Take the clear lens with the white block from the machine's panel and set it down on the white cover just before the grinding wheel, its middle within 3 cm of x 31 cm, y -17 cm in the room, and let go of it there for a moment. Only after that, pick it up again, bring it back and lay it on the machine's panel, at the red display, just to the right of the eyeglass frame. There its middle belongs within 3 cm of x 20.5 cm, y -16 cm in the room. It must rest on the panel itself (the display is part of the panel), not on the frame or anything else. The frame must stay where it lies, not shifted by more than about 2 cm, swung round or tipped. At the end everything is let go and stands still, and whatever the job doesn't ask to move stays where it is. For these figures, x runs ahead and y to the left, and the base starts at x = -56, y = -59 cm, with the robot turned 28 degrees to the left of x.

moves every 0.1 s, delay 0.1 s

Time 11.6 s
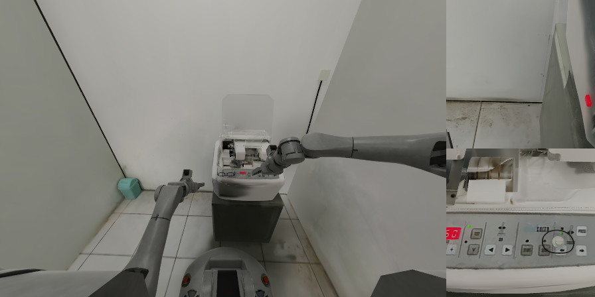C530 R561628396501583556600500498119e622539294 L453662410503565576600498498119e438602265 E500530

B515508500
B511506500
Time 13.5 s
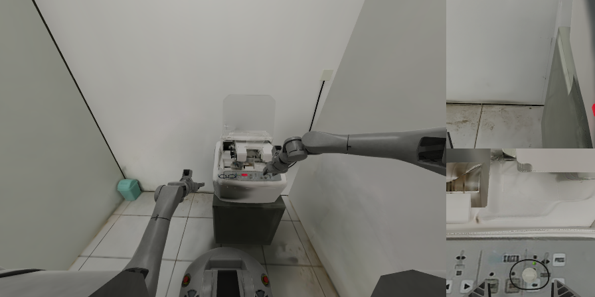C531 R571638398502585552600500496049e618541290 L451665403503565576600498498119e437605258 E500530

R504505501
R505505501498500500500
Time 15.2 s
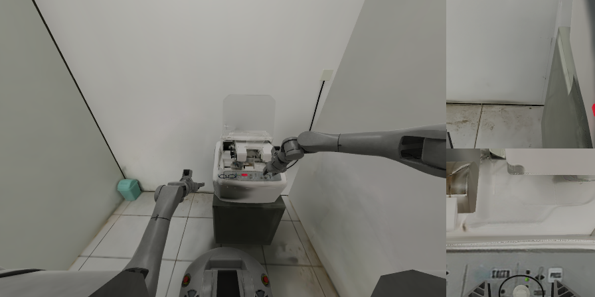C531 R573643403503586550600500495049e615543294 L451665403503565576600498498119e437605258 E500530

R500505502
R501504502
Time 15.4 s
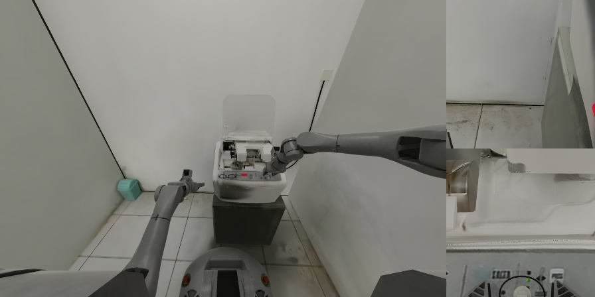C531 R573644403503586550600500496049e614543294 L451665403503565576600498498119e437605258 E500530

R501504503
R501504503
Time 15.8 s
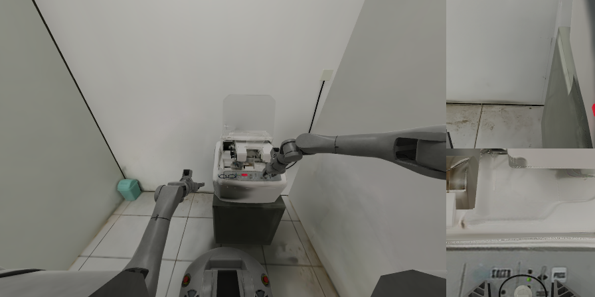C531 R573645403503587550600499496049e614544295 L451665403503565576600498498119e437605258 E500530

R501500502
R501500502
R501499502
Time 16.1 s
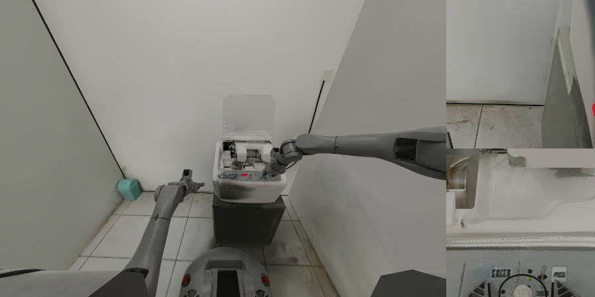C531 R573646403503586550600499496049e614544295 L451665403503565576600498498119e437605258 E500530

hold
R501500501500500500460
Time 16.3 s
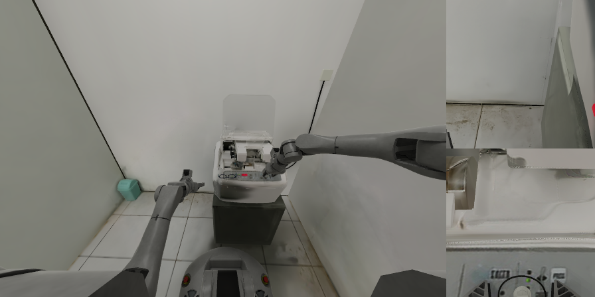C531 R573646403503586550600499496049e614544295 L451665403503565576600498498119e437605258 E500530

R501500501500500500460
R500500500500500500477
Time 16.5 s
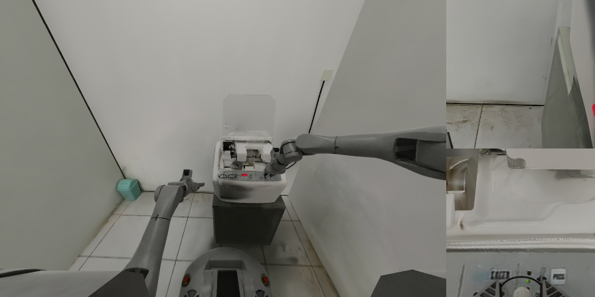C531 R573646404503586550600499495021e614544295 L451665403503565576600498498119e437605258 E500530

hold
hold
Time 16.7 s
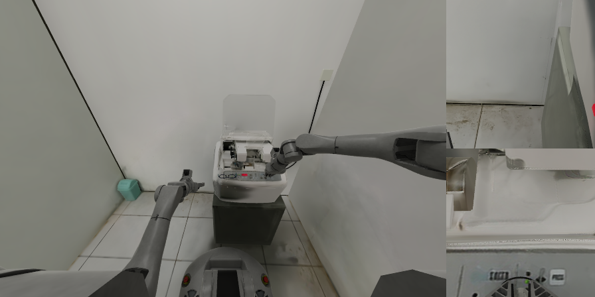C531 R573646404503586551600499495012e614544295 L451665403503565576600498498119e437605258 E500530

hold
R497485503500500500505
R494469506
R494475506
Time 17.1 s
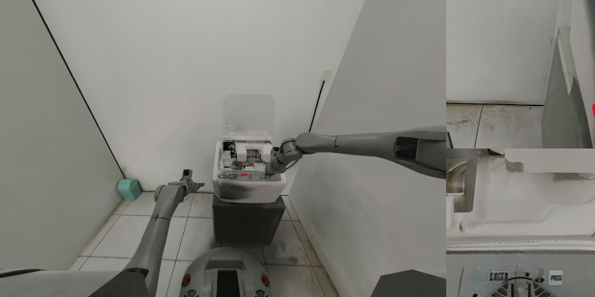C531 R573643404503586550600499495012e614543295 L451665403503565576600498498119e437605258 E500530

R496489503
R498498500
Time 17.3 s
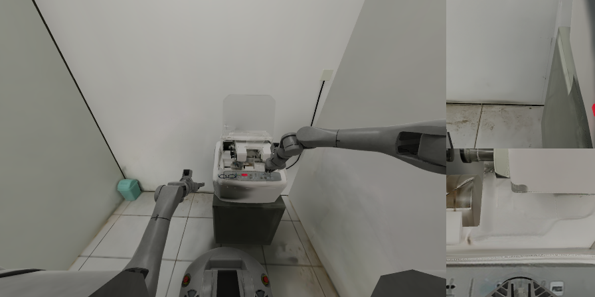C531 R572639405503586551600499495012e613541296 L451665403503565576600498498119e437605258 E500530

R498498499
R498498500
R498499500
hold
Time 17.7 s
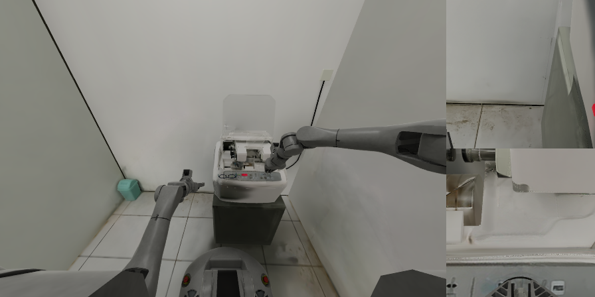C531 R572638405503586551600499495012e613541296 L451665403503565576600498498119e437605258 E500530

hold
hold
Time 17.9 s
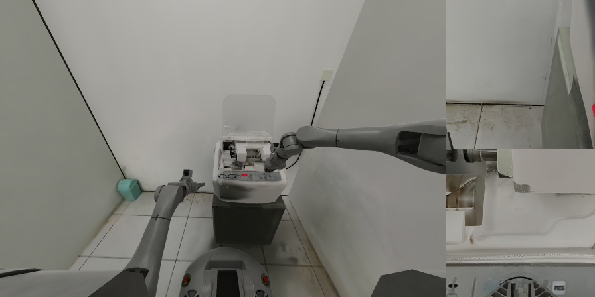C531 R572638405503586551600499496012e613541296 L451665403503565576600498498119e437605258 E500530

hold
R489498510
R479497520
R479498518
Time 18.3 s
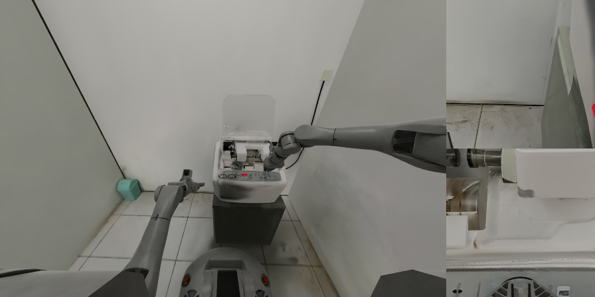C531 R569637408503586551600500495012e611541298 L451665403503565576600498498119e437605258 E500530

R479501517
R476502521
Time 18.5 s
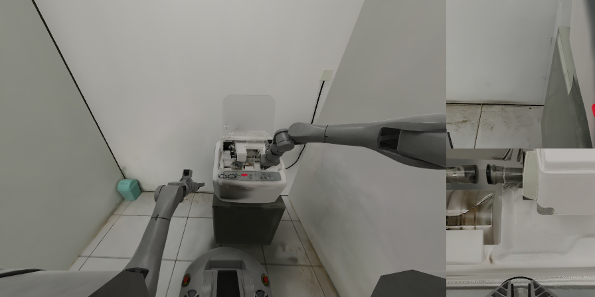C531 R565637412503586551600499495012e607541302 L451665403503565576600498498119e437605258 E500530

R478502517
R477505517
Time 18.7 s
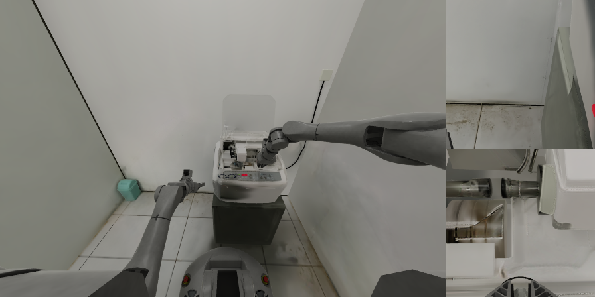C531 R561636416503586551600499495012e602542306 L451665403503565576600498498119e437605258 E500530

R476508519
R477507517
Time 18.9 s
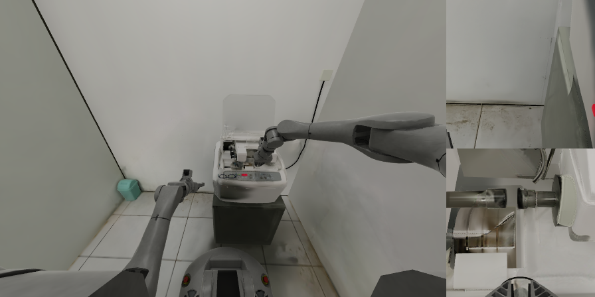C531 R557637420503586551600499495012e597542309 L451665403503565576600498498119e437605258 E500530

R481510512
R485513510
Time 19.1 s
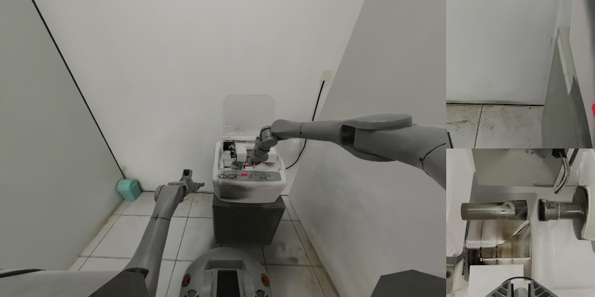C531 R553638423503586551600499495012e591544312 L451665403503565576600498498119e437605258 E500530

R487513508
R490511507
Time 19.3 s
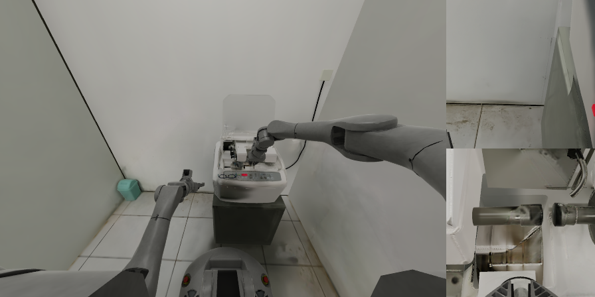C531 R550640426503586551600500495012e587545313 L451665403503565576600498498119e437605258 E500530

R493509505
R495508504
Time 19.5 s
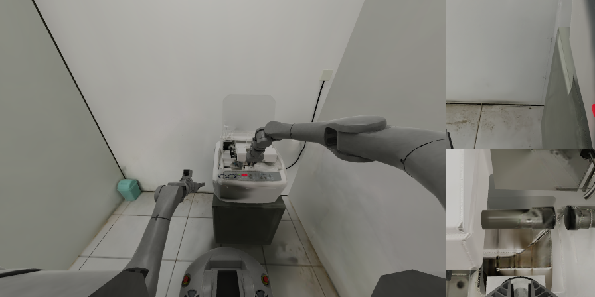C531 R548641427503586551600500495012e584546314 L451665403503565576600498498119e437605258 E500530

R498508501
R500509499
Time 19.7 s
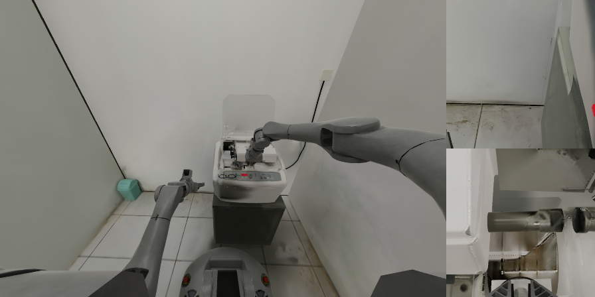C531 R547642428502586551600500495012e582547315 L451665403503565576600498498119e437605258 E500530

R502509499
R503509500
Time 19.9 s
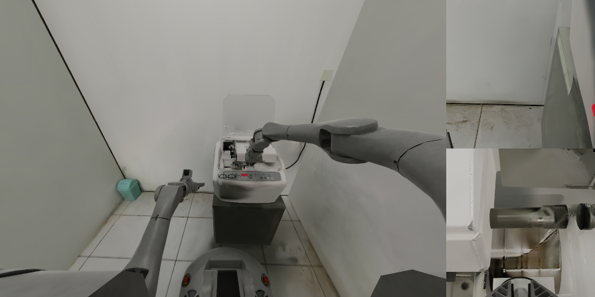C531 R547643428502586550600500495012e582547315 L451665403503565576600498498119e437605258 E500530

R503508500
R502508500
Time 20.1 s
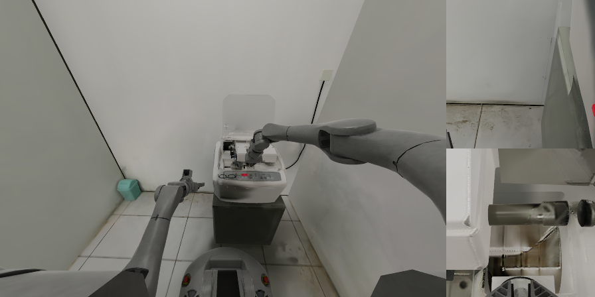C531 R547645428502586550600500496012e581548314 L451665403503565576600498498119e437605258 E500530

R502505501
R502503501
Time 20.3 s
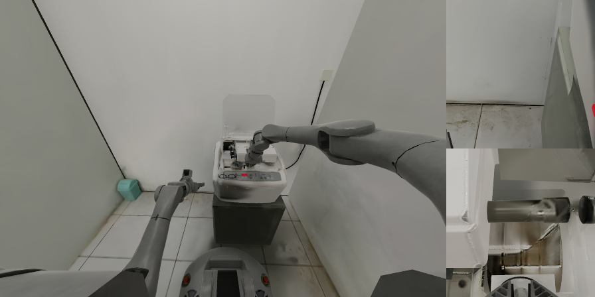C531 R547646427502586550600500496012e581548314 L451665403503565576600498498119e437605258 E500530

R502503501
R502503501
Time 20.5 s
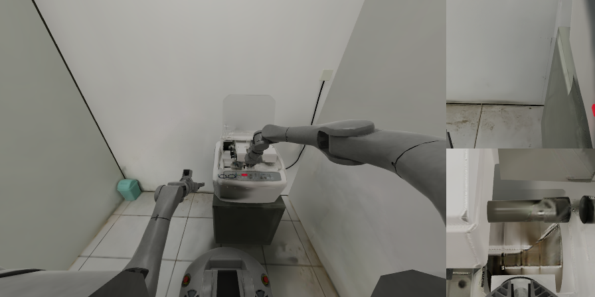C531 R547646428502586550600500495012e581549314 L451665403503565576600498498119e437605258 E500530

R502503500
hold
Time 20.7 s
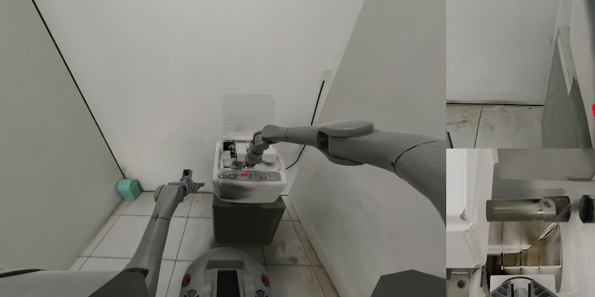C531 R547646428503586550600500495012e581549314 L451665403503565576600498498119e437605258 E500530

R501501500500500500539
R501501500500500500539
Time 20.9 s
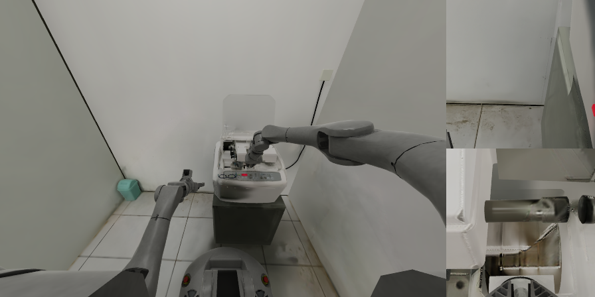C531 R547646428503586551600500495019e581549314 L451665403503565576600498498119e437605258 E500530

R500500500500500500524
hold
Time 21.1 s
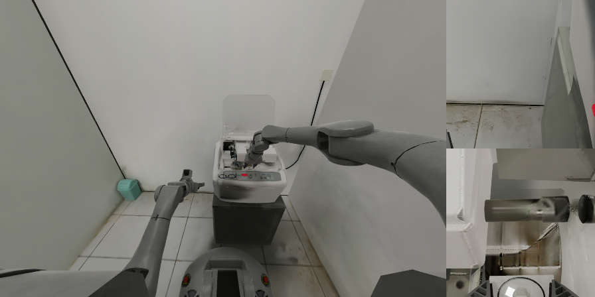C531 R547646428503586551600500495047e581549314 L451665403503565576600498498119e437605258 E500530

hold
hold
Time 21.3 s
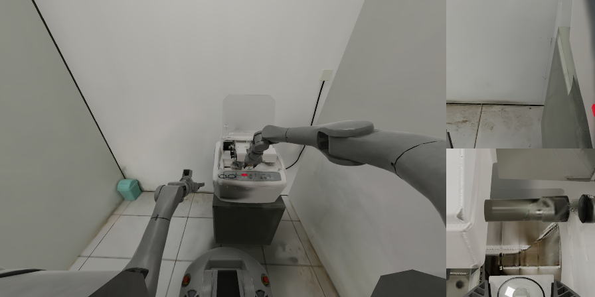C531 R547646428503586551600500495049e581549314 L451665403503565576600498498119e437605258 E500530

hold
R501494497
R501489495
R500485489
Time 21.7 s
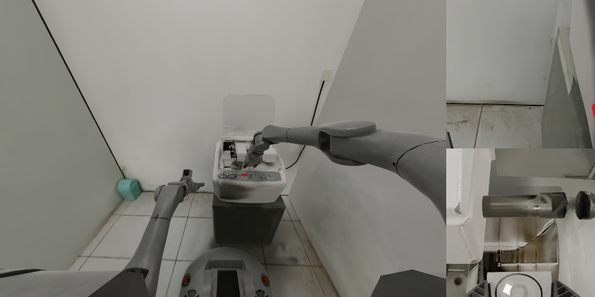C531 R548646426503586550600499496049e583548314 L451665403503565576600498498119e437605258 E500530

R498483484
R499489489
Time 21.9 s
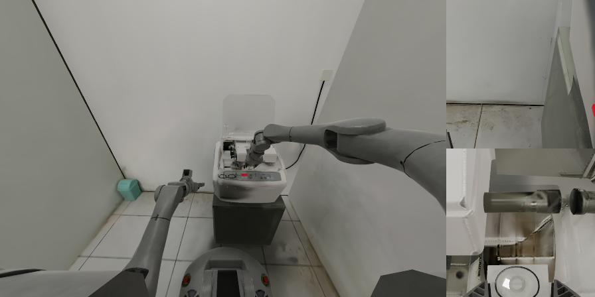C531 R548643424503586550600499496049e586547313 L451665403503565576600498498119e437605258 E500530

R499494498
R498496501
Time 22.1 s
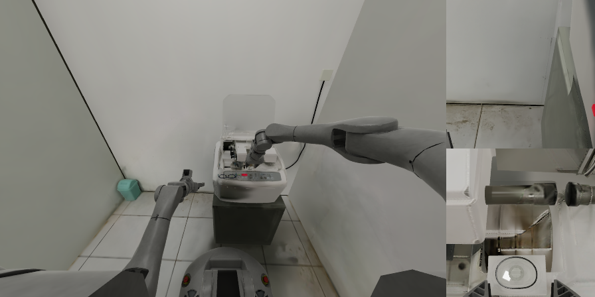C531 R548642422503586550600499496049e589546312 L451665403503565576600498498119e437605258 E500530

R497496501
R497497502
R498497502
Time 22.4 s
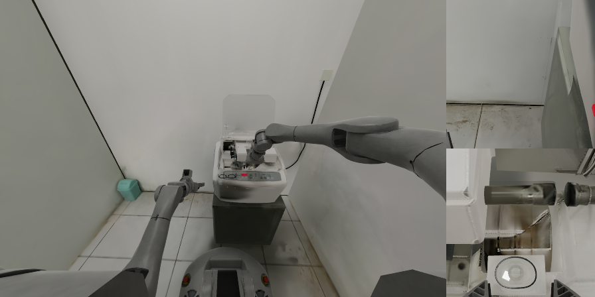C531 R548642422503586550600499496049e589546312 L451665403503565576600498498119e437605258 E500530

R499498501
hold
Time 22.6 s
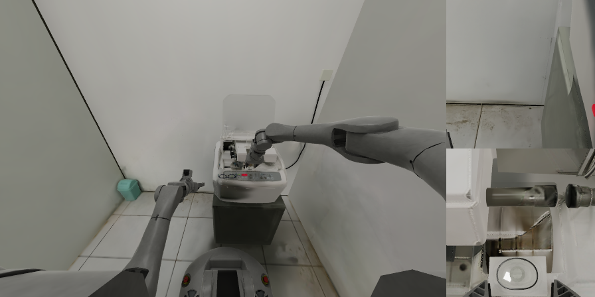C531 R548642422503586550600499496049e589546312 L451665403503565576600498498119e437605258 E500530

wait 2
R499503507
R498506512
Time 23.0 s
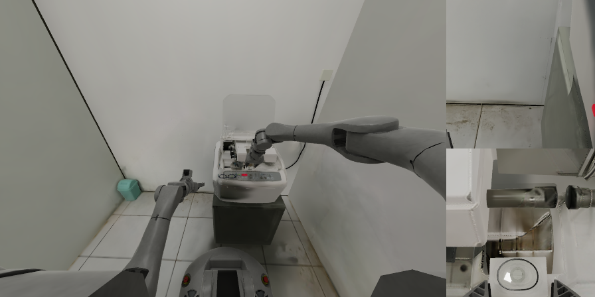C531 R548641423503586551600500495049e588546313 L451665403503565576600498498119e437605258 E500530

R498509510
R499509507
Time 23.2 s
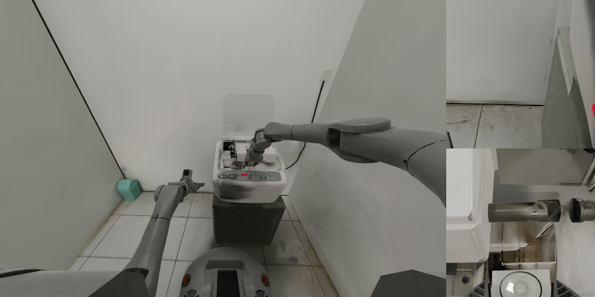C531 R547641426502586551600501495049e586546314 L451665403503565576600498498119e437605258 E500530

R500509505
R501509502
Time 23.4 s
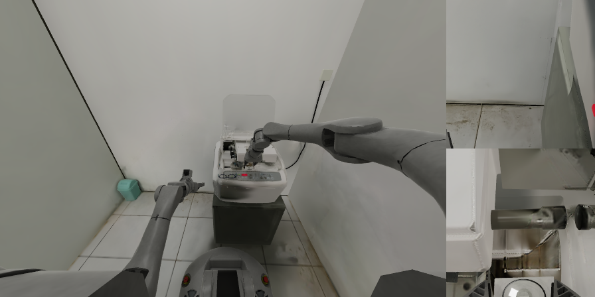C531 R547642428502586551600501495049e583547314 L451665403503565576600498498119e437605258 E500530

R502510499
R503510498
